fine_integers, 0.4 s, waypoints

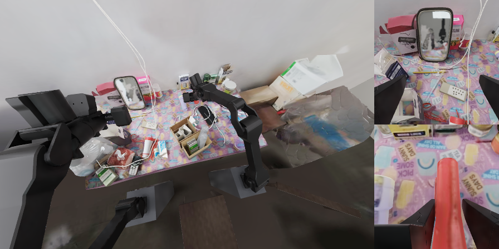R 567 -123 42, 57 1 -82, 0 -100 -1, 26. L 353 274 297, 79 -1 -61, -2 -100 -1, 86. Camera 87 28 631, 43 -8 -90, -20 -98 -1
56739,-12316,4174,-29866,66,-9316,2606,35292,27381,29738,-28152,343,-13916,8563

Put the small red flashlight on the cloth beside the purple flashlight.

56706,-12353,3354,-29822,-48,-9295,0,35275,27370,29704,-28156,363,-13900,8563
